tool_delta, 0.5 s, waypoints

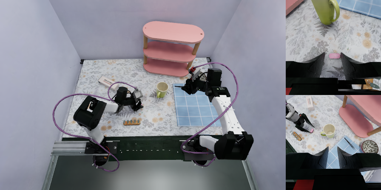R 245 728 495, -63 49 61, 70 2 71, 31. L -26 921 482, 84 44 32, 35 0 -94, 58. Camera 949, -1 86 51, 100 1 0

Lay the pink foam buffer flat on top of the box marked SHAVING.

R500500500500500499499 L490506500499499499501
